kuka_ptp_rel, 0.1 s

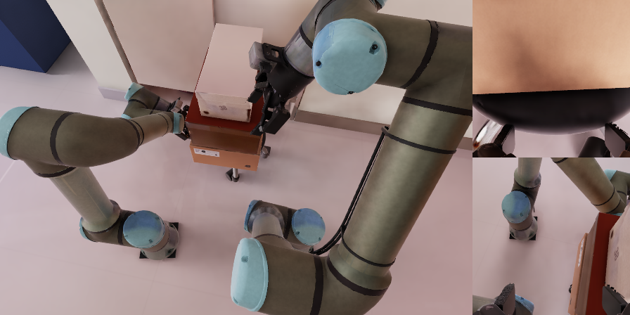R joints 75 -119 68 -31 -67 71, 161 -65 586, -2 42 -91, 100 5 1, 87. L joints 81 -77 123 -134 -144 -85, 435 113 136, -17 -79 -59, -98 21 0, 88. Camera -189 -9 1041, 48 -3 -88, -2 -100 2

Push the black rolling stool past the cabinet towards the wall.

R: GRIP(87.2)
L: PTP_REL {A1 -0.49, A2 0.05, A3 0.28, A4 -0.94, A5 -0.02, A6 -0.80}
